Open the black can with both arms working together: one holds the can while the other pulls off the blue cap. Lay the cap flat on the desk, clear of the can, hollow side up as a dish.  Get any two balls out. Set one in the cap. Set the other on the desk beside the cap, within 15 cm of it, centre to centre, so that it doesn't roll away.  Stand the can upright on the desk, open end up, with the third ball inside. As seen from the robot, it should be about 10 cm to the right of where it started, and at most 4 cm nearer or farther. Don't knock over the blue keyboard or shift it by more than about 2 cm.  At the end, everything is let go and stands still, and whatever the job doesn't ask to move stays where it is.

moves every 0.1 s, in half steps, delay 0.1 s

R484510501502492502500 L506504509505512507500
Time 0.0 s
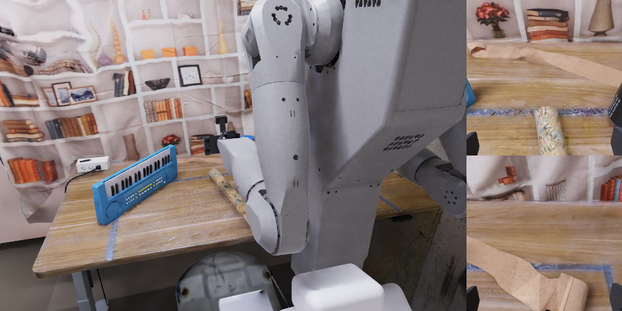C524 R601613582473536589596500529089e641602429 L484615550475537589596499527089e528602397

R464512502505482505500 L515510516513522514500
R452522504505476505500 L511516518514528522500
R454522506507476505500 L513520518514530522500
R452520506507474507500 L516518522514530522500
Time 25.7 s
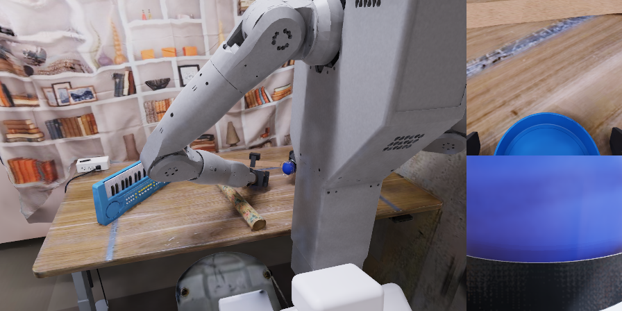C524 R567658579455586525440451563065e677593501 L527663573531545584594500465087e454589446

L492448475500502500500
L487470458502508502500e473476460
L494484440504516501500e472474454
L503494422502520500500
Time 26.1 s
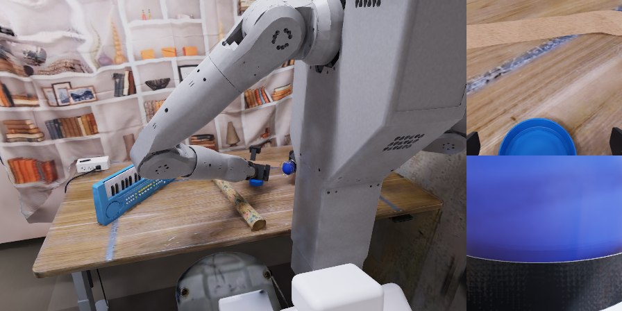C524 R567658579455586525440451563065e677593501 L526653566536542583592501460087e449584441

L502500439500514498500
L497492460502510500500
L498490468504510499500
L501490471504510499500
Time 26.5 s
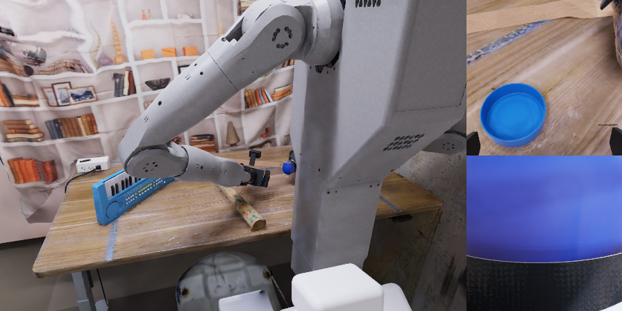C524 R567658579455586525440451563065e677593501 L527652556544541580588500452087e445580435

L498496474502506500500
L500500476500506500500
L504498479502506500500
L501496484
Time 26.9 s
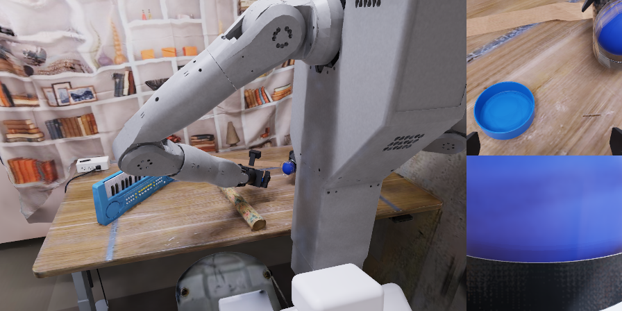C524 R567658579455586525440451563065e677593501 L527652551548540578585500448087e443578433

L499498484502504500500
L501498482500506500500
L500500486
L499498494
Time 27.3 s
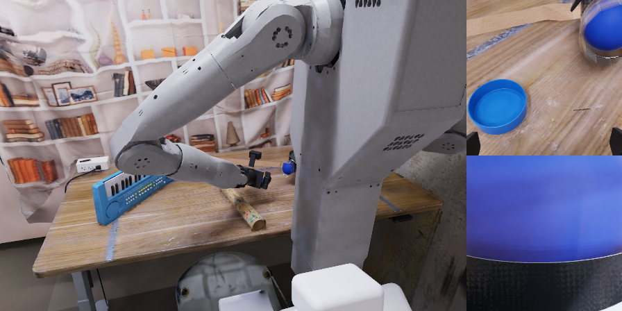C524 R567658579455586525440451563065e677593501 L527651548550540577584500446087e442576432

hold
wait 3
L512510498493506505488
L526520498486510511488
L537522502482514515477
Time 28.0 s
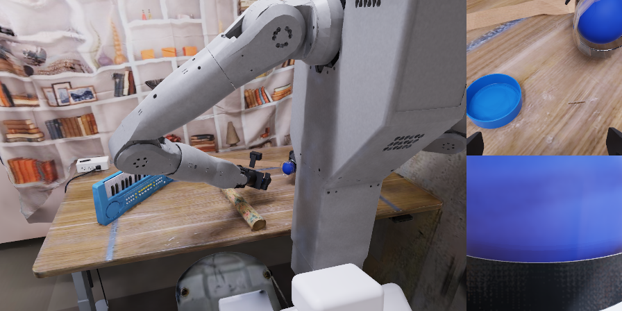C524 R567658579455586525440451563065e677593501 L529653547550544574583500444078e442576433

L545514513482516515484
R492516503509500492490 L543512515482516515476
R482532503516500485490 L539514514484514515486
R474526500521500480490 L531520517490508510492
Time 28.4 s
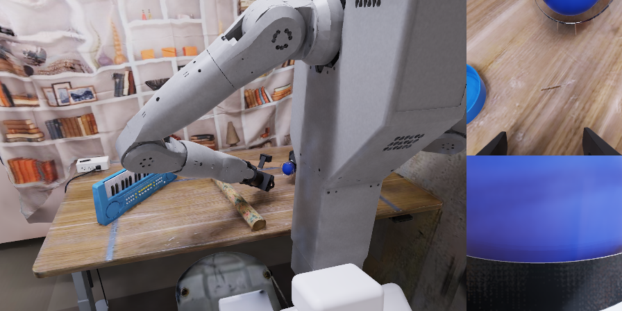C524 R566660581460586531438450560065e675594502 L537659546551562560575501434042e444580439

R473514497521500480490 L524524520494504503500
R484500501516500487490 L511520516
R490484504516500487490 L503510508
R495476505518500485490 L497502505
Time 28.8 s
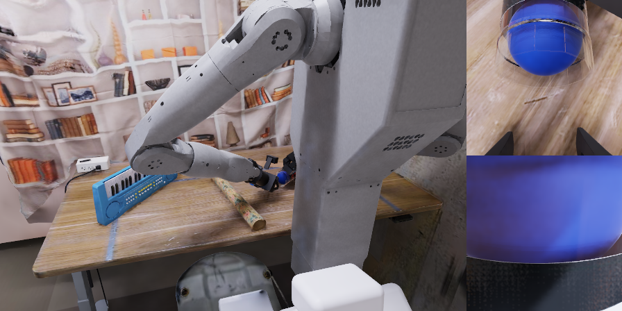C524 R562663579469586540432451555065e671596502 L541662548552563557574499433042e447582443

R494478501516500485490 L497500505
R494486501511500492490 L499500504
R498490500509500492490 L499500504
R495488497510500490490 L497500505
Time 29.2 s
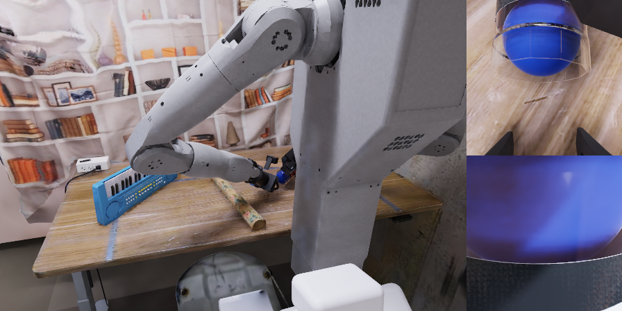C524 R562660578477584548428452549065e670596504 L541662548552563557574499433042e447582443

R494482499512500490490 L497500505
R490480502514500489490
R494486501509500492490
R496492503
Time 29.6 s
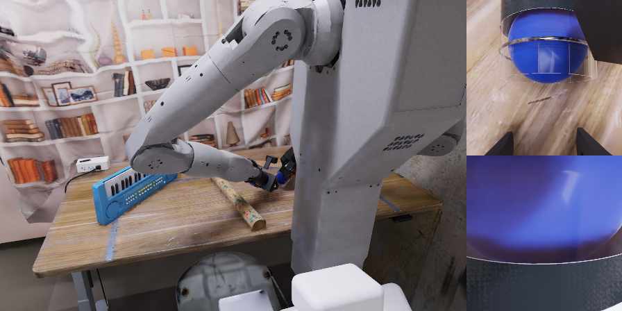C524 R561657578483582555424454545065e669596504 L541662549552563557574500433042e447582443

R498496502
hold
hold
hold
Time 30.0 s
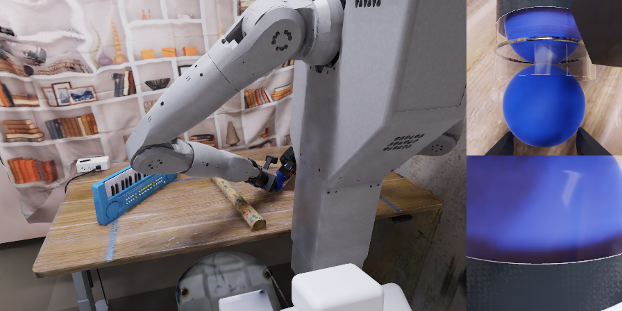C524 R561656578483582555424453545065e669596505 L541662549552564557574500433042e447582443

hold
hold
R503510504493500507490
R503520506486500513490
R505530507479500518490
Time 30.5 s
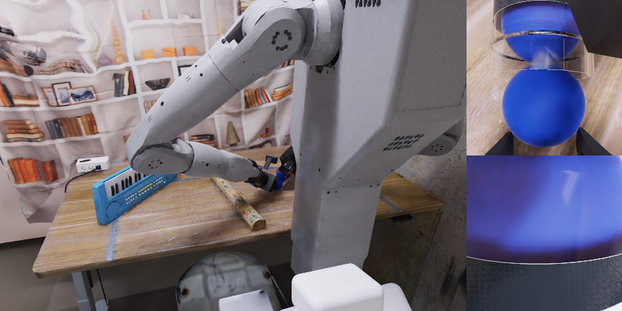C524 R561657579480583553426452547065e669596505 L540662549552564557574500433042e447582443

R505536505477500520490
R507536505475500523490 L504498497
R509536503475500521490
R513518506475500519490
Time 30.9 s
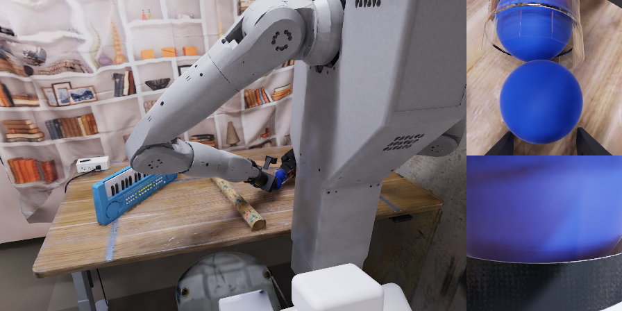C524 R561662581467586539433450555065e670596504 L540662549552564557574500433042e447582443

R516504509479500518490
R514496510486500513490
R514496510491500508490 L500500500500500500538
R511498504489498508490 L500500500500500500538
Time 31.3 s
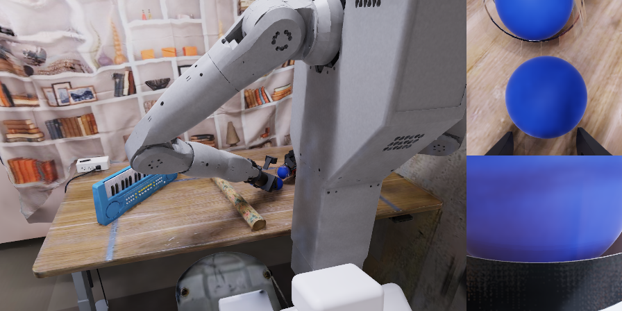C524 R563662584457586528439450562065e671596504 L540662549552564557574500433055e447582443

R511496504488500510490 L500500500500500500525
R514494508489500508490 L500500500500500500506
R515496507491500508490
R508500501495500505490
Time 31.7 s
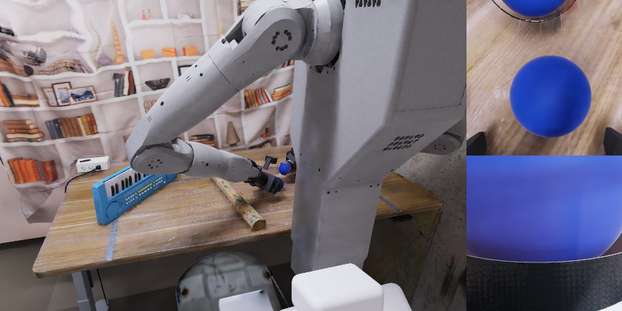C524 R564661585451585521442451565065e672595504 L540662549552564557574500433079e447582443

R506504499
R504504497
R501504496
R501504496
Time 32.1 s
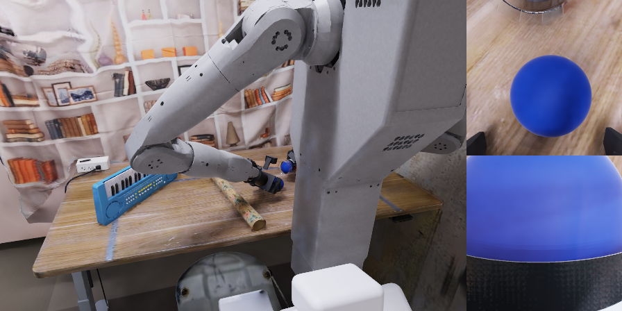C524 R565661585451585521443451566065e673595504 L540662549552564557574500433079e447582443

R502504498
hold
hold
hold
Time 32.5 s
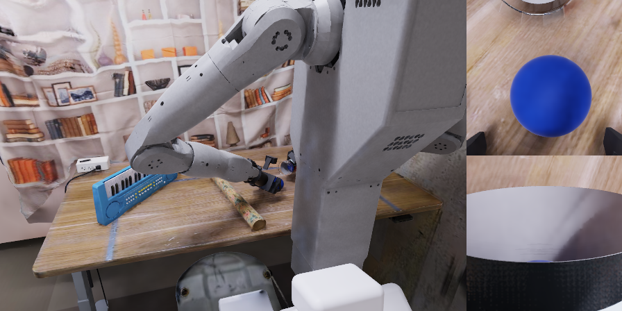C524 R565661585451585521443451566065e673595504 L540662549552564557574500433079e447582443

hold
hold
L517500515
L534502531
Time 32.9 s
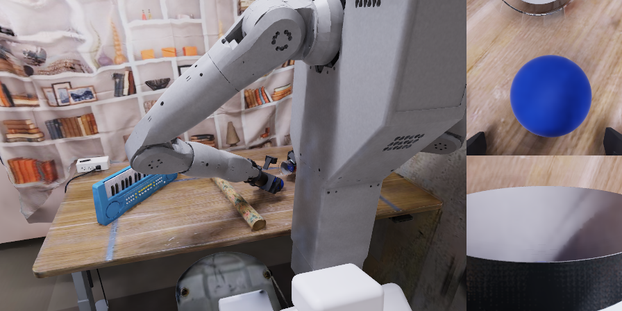C524 R565661585451585521443451566065e673595504 L541663549552564557574500433079e448583445

L545498539
L541496538
L520498521500500502469
L504502510500500502469
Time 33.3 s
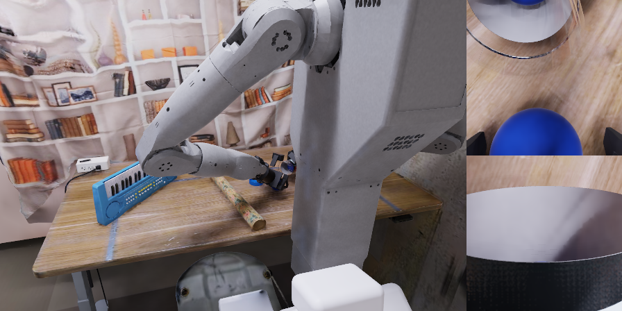C524 R565661585451585521443451566065e673595504 L549661555553563557574499432067e452587449

L494506501500500502482
L496504499500500502493
L494504499500498502493
L496504499500500500493
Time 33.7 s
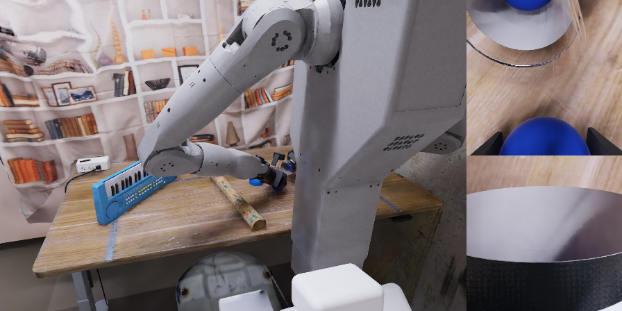C524 R565661585451585521443451566065e673595504 L549662556553563557574500432056e452586449

L489478498
L483452495
L459456511
L443468534e477480496
L440482541e486486500
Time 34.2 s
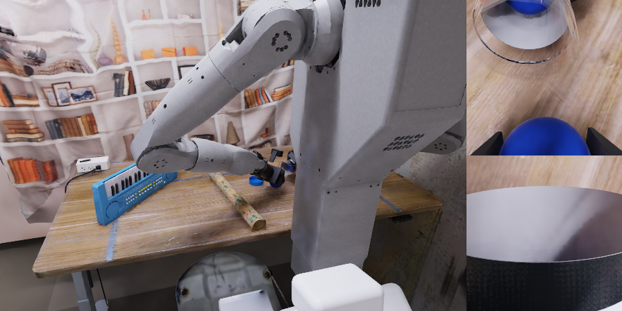C524 R565661585451585521443451566065e673595504 L545656555553564556573499432056e449584448

L443492534
L455500522
L458496526
L464492527
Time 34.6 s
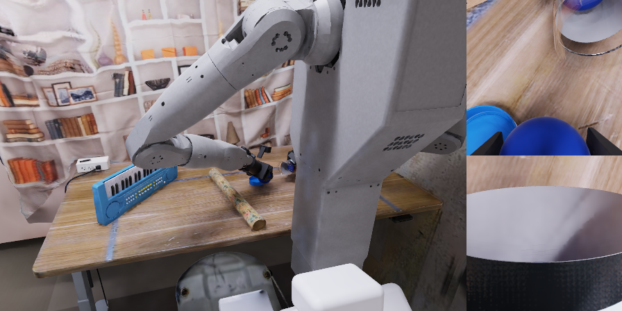C524 R565661585451585521443451566065e673595504 L534656561552565556573500432056e446581448

L479490522
L485490517
L486494513
L486494513
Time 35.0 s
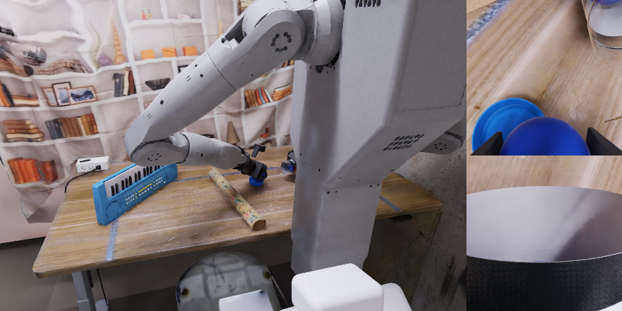C524 R565661585451585521443451566065e673595504 L529656564552564556573500432056e445580449

L484492515
L484492515
L486492515
L486492515
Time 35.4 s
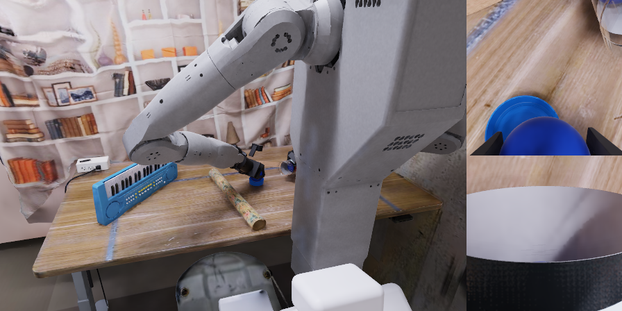C524 R565661585451585521443451566065e673595504 L526656565552565556573500432056e444579450

L490492514
L496492511
L499492506
L503492504
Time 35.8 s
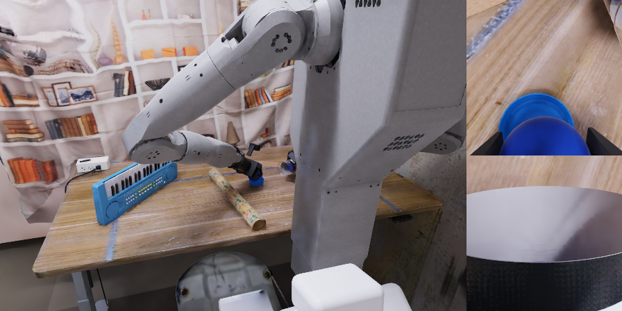C524 R565661585451585521443451566065e673595504 L524656566552565556574500432056e444579450

L503492504
L503492504
L503492504
L501494504
L500498502
L500498502
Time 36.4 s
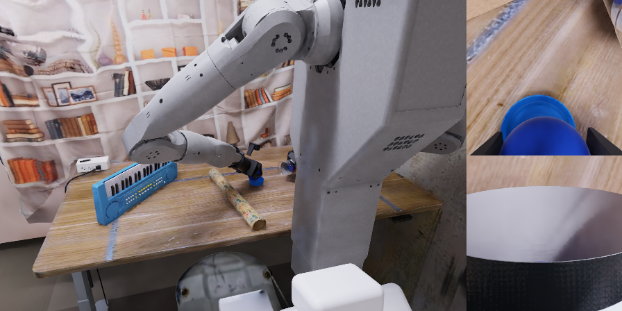C524 R565661585451585521443451566065e673595504 L524655567552564556574500432056e444579451

hold
L512508520
L523516539
L522522535
L519524517
L509520503
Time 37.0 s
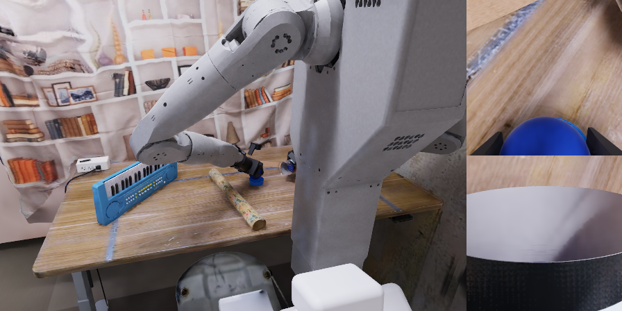C524 R565661585451585521443451566065e673595504 L527657573552563557574500433056e447581455

L499518496
L501508496498500502523
L503506495500500502523
L501506496500500502516
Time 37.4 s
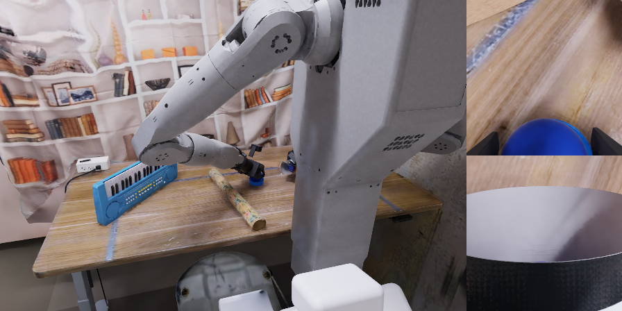C524 R565661585451585521443451566065e673595504 L527660573552564557574500433076e448582455

L501504496
L502504498
L502504498
hold
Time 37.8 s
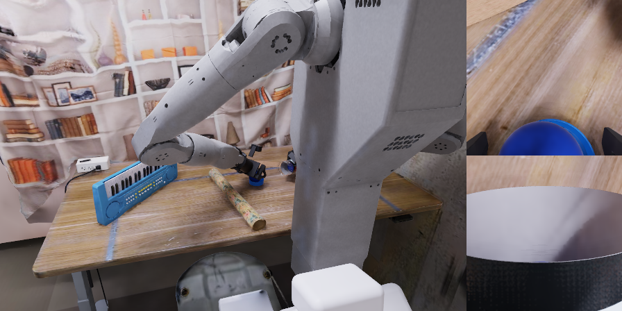C524 R565661585451585521443451566065e673595504 L527659573551564557574501433077e447581454

L485484482
L470464465
L467470463
L480484453498498500493
L502486439498498500493
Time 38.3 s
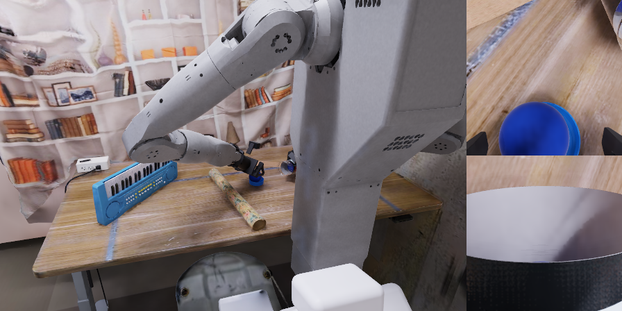C524 R565661585451585521443451566065e673595504 L522654568550564558575502433075e443578449

L518488440498502498495
L529508444496502499485e504506465
L538520451498500500485e515518469
L555526440498500500492
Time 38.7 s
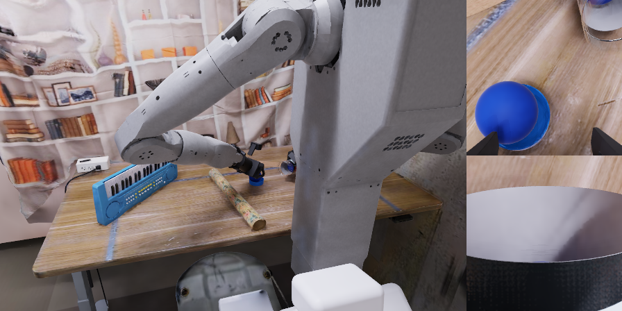C524 R565661585451585521443451566065e673595504 L526653559550563559575502434053e442577444

L547516455
R495506493507500493490 L542518462498500498489
R490514488514500485490 L541520469498500500489
R485512486512500488490 L539518469498500500494
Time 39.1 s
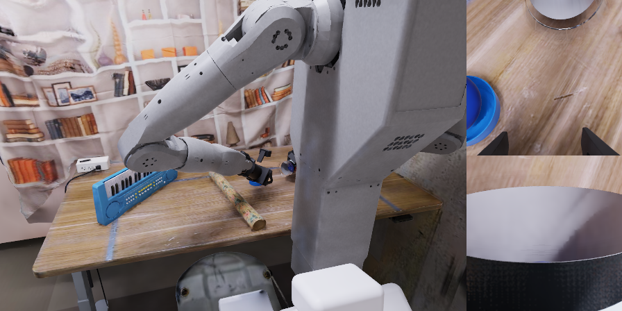C524 R566662585454586524441451564065e673595504 L534656551551564558574501433045e444580440

R479508483516498487490 L533528482
R482508487522500484490 L524534496
R482506491518500487490 L515530507
R482494489516500485490 L509516505
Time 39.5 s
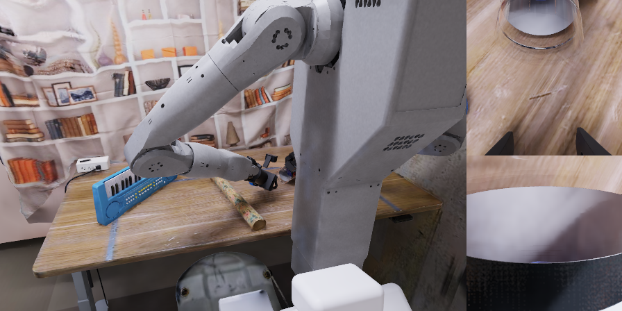C524 R564664583465586537435450557065e671596503 L540662548551565557574500433042e448583440

R484484489518498485490 L504504501
R486482488516498485490
R491478497514500487490
R494480501514500487490
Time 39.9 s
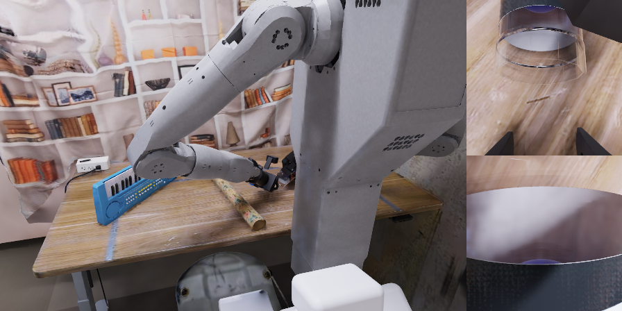C524 R562663580473586544429451552065e670597503 L541662549551564557574500433042e449584441

R494482503514500489490
R494480503514502489490
R494484501509502492490
R494490501
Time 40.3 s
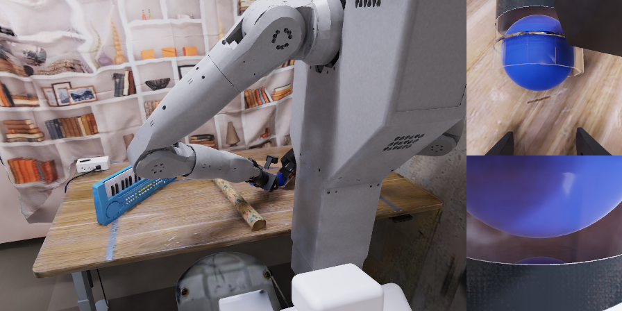C524 R562660580480583552426452547065e669597504 L541662549551564557574500433042e449584441

R496496501
R498496502
R498496502
R498496502
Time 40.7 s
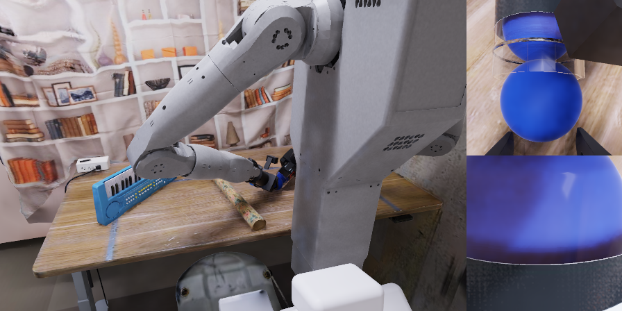C524 R561660580481583552425453547065e668597505 L541662549551564557574500433042e449584441

hold
hold
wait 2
R500510500491500508490
R503518504483500517490
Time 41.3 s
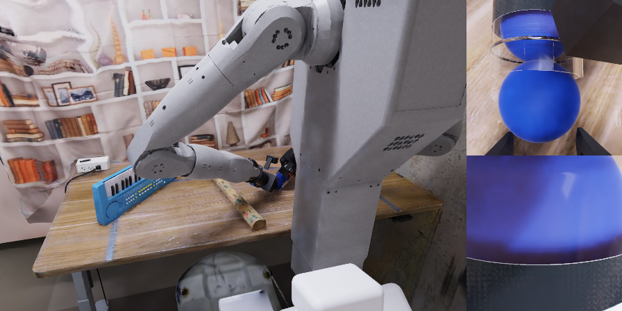C524 R561659580480583552426453548065e668597505 L541662549551564557574500433042e449584441

R507526505475500523490
R511532502472500525490
R514524500472498523490
R517508503472498523490
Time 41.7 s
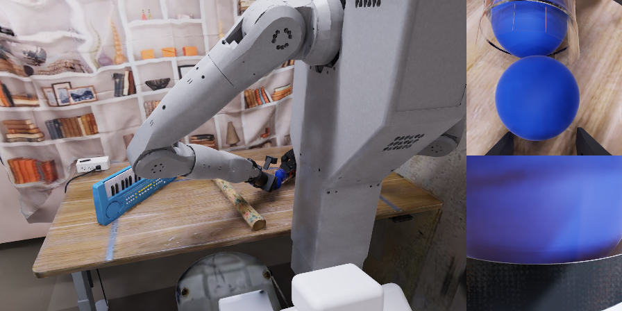C524 R561663582466586537434450556065e669597504 L540663549551565557574500433042e449584441

R516490509472500525490
R517480517474502525490
R511480516476506526490
R502482512478510528490
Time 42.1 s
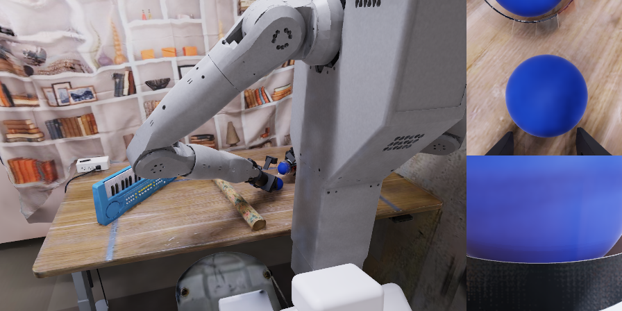C524 R563658585448583520446450568065e672596503 L540663549551565557574500433042e448584440

R493484509481514530490 L485480493
R489490506483514531490 L467460483
R482490503485514529490 L453448474
R484490503484512525490 L443448475
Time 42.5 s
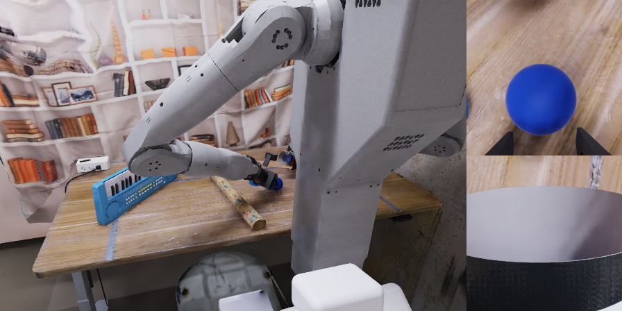C524 R561654588435574517462448577065e671596502 L539657547552563557574500432042e445581439

R488492502487510520490 L455462475
R487488506488512524490 L465468476
R486486511487514529490 L468466477
R479486508483516531490 L479478483
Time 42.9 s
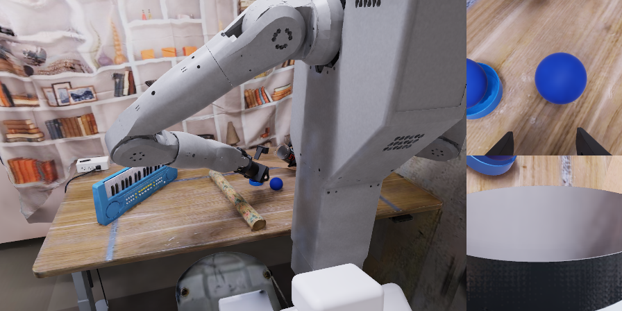C524 R558650590424563517478451584065e668599498 L530648544552564557574501433042e438573435

R477490506483516531490 L486496490
R473490507483516531490 L497506494
R471492507483516531490 L501504496
R469492509483516533490 L499504496
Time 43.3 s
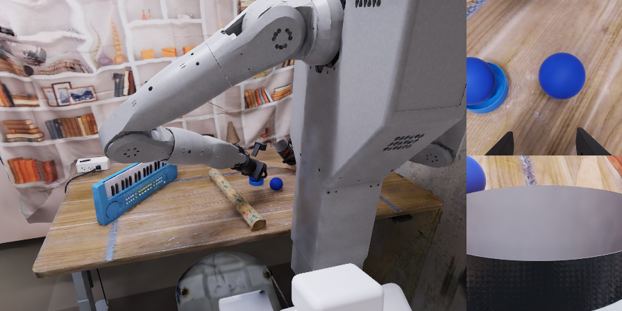C524 R554647593414547520498458591065e662602495 L528645543552564557574501433042e436570433

R467494510483516533490 L499504496
R463498508483516531490
R461498507483516531490
R457500507483516533490
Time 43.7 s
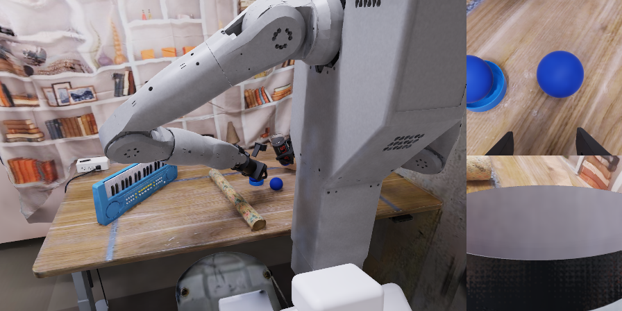C524 R547645596408528527518472594065e652607491 L528646542552564557574501433042e436570433

R455502508483516533490
R453504508483516531490
R453502508483516533490
R455506508485516531490
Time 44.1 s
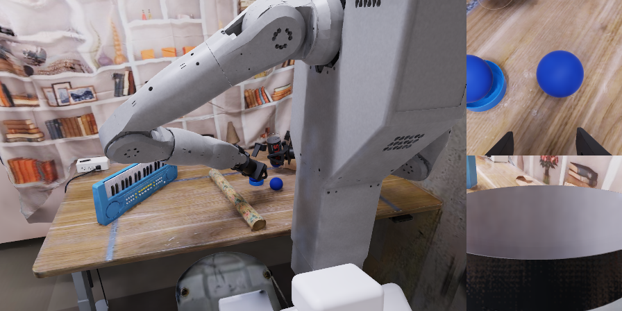C524 R538645598407510535533488594065e640610488 L528646542552564557574501433042e436570433

R459510509485516529490
R472520505491508518490
R489526504495504509490
R499520504
